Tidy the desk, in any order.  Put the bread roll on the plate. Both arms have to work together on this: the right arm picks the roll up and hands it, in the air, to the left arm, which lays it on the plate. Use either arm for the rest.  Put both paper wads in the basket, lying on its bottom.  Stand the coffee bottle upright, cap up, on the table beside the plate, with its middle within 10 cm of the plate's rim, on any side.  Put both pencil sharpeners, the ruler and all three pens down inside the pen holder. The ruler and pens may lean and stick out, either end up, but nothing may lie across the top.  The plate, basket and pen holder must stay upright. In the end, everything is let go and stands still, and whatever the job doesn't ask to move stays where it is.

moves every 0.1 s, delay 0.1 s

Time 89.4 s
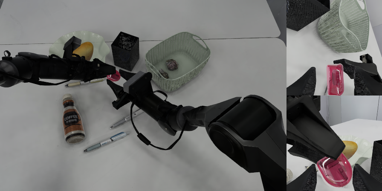C559 R475642355427508567568504573041 L472640358580551531559426469044

hold
hold
L500500500500499499465
L500500500500499499465
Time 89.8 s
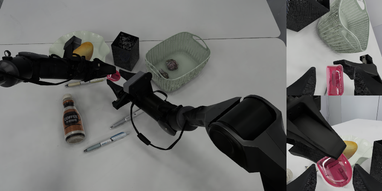C559 R475642355427508567568504573041 L472640358580551531559426469037

L500500500500500500480
L501501498500500500492
L501500498500500500492
L501501498500500500492
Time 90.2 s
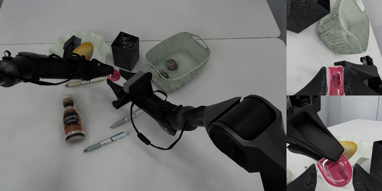C559 R475642355427507568568504573041 L472640359580551532559426469018

L500501498
hold
hold
hold
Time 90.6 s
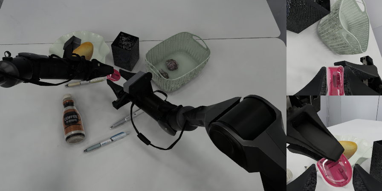C559 R475642355427507568568504573041 L472640359580551532559426469018

R500500500499500500514
R500500500499500500514
R500500500500500500509
L499498502
